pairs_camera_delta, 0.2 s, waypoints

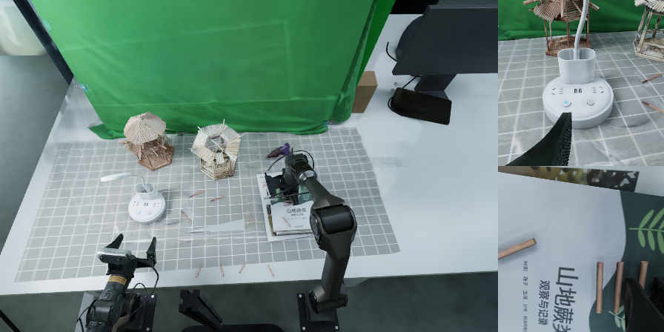R 146 113 1079, -2 53 85, -21 -83 52, 12. L -351 233 892, 8 -65 75, 100 10 -2, 100. Camera 1025, 2 -54 -84

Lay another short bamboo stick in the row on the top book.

R: position x=+0 y=-1 z=-2 grip=+6 | L: position x=+0 y=+0 z=+0
